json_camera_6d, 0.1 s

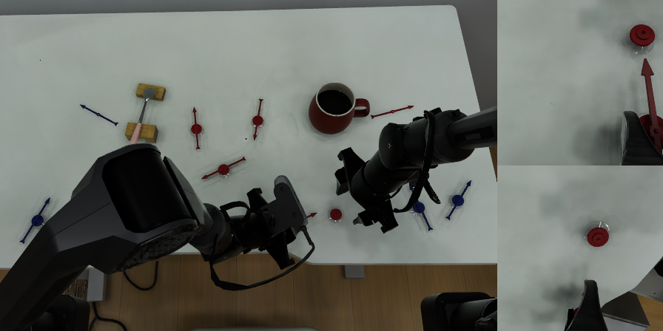R 179 67 777, -13 42 90, 43 84 -33, 51. L 82 106 827, 62 0 78, 40 86 -32, 22. Camera 855, -1 -35 -94
{"right": {"position": [0.179, 0.067, 0.777], "rotation": [0.893, -0.343, 0.291, 0.431, 0.839, -0.333], "gripper": 0.051}, "left": {"position": [0.082, 0.106, 0.827], "rotation": [0.677, -0.509, -0.532, 0.398, 0.861, -0.318], "gripper": 0.022}}

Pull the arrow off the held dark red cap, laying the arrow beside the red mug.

{"right": {"position": [0.175, 0.082, 0.768], "rotation": [0.901, -0.301, 0.312, 0.402, 0.851, -0.339], "gripper": 0.052}, "left": {"position": [0.098, 0.115, 0.818], "rotation": [0.671, -0.506, -0.541, 0.392, 0.862, -0.320], "gripper": 0.011}}
